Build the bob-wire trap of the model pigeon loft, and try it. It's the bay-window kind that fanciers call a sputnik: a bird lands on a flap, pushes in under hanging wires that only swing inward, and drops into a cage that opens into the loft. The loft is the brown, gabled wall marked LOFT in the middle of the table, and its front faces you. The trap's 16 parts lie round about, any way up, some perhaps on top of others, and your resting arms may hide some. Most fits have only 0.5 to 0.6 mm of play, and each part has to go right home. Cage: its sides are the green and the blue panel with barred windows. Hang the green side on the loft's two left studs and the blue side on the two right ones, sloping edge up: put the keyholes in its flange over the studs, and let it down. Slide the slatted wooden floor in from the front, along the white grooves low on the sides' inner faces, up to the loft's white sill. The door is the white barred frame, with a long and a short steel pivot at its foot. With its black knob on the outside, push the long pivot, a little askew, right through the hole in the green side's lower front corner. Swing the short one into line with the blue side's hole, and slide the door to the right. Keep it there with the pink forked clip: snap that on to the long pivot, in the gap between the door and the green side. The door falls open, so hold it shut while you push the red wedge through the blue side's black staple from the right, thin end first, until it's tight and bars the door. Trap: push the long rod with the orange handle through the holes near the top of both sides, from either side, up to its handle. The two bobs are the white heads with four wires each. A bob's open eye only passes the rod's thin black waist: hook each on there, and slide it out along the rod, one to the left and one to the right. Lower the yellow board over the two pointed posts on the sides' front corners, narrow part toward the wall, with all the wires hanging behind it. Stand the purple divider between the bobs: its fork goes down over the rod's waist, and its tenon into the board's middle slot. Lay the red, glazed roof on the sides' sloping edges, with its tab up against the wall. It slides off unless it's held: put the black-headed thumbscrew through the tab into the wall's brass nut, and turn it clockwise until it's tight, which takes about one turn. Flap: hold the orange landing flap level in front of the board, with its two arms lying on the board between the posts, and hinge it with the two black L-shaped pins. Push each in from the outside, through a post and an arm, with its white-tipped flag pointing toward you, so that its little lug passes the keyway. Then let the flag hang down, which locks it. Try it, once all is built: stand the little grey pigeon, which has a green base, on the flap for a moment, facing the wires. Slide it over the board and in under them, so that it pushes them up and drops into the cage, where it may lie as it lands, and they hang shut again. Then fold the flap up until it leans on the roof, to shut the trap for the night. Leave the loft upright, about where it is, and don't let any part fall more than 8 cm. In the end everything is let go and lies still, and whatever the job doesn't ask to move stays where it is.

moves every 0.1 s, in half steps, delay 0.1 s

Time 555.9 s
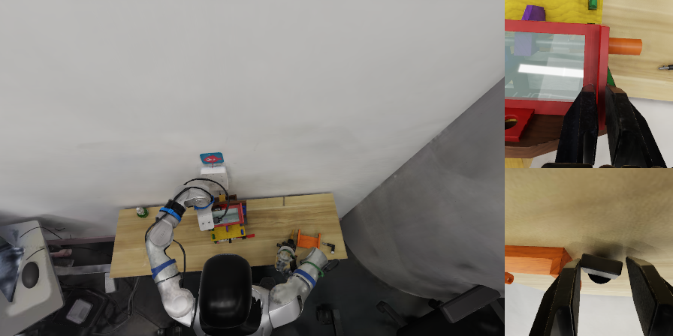C564 R544797305527580554406510531031e551722277 L461744319502600493401501484006e436694290

R499502497505502513500
R501500498505504513500
R501500498505504513500
R501500498502504510500
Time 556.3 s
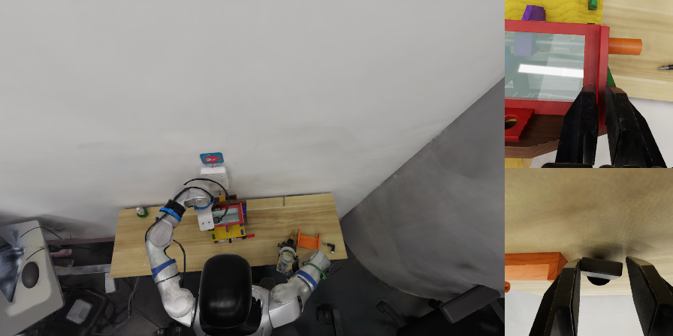C564 R544797305520580556405502532031e553722276 L461744319502600493401501484006e436694290

hold
R502500496501502503488
R502502496500502500488
R502502496500502500493
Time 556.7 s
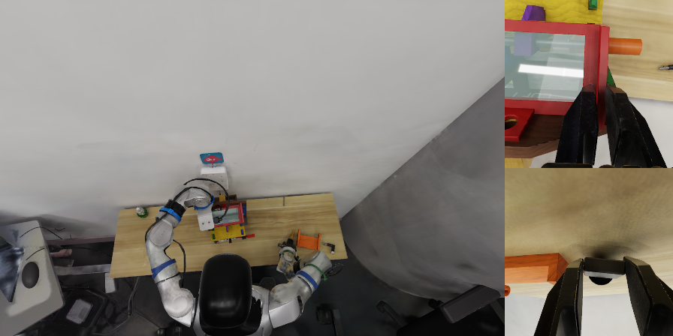C564 R544797305520580557405500533027e553722275 L461744319502600493401501484006e436694290

R502502496500502500493
R501502498499500502493
hold
hold
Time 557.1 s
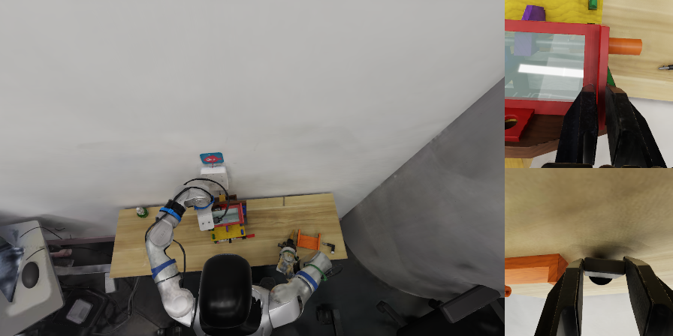C564 R544797305519580557406499533027e553722275 L461744319502600493401501484006e436694290

hold
hold
R501500498498500499474
hold
